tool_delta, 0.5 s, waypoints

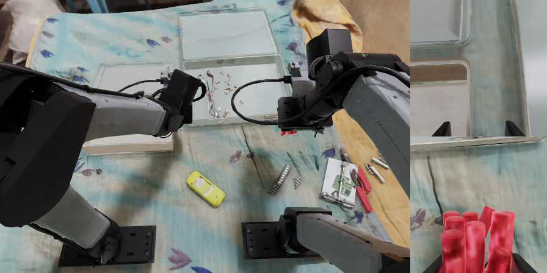R 211 450 284, 0 96 29, 100 -1 4, 40. L -82 546 392, -10 73 67, 99 7 7, 35. Camera 615, 2 88 48, 100 -2 0

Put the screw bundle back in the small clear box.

R526348515494501484493 L495388436504482491501
